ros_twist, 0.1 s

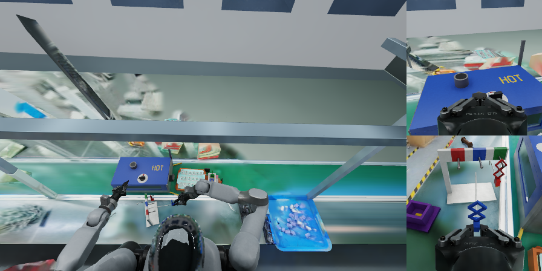R 371 125 89, -12 69 -71, 98 18 0, 13. L 469 442 239, 92 -15 -37, -17 -99 -1, 0. Camera -62 -48 1348, 66 -2 -75, 0 -100 3

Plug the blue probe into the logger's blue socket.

right_twist: {linear: {x: 0.144, y: -0.230, z: -0.003}, angular: {x: 0.01, y: 0.03, z: -0.18}}
right_gripper: {position: 0.000}
left_twist: {linear: {x: 0.000, y: 0.000, z: 0.000}, angular: {x: 0.00, y: 0.00, z: 0.00}}
left_gripper: {position: 0.000}
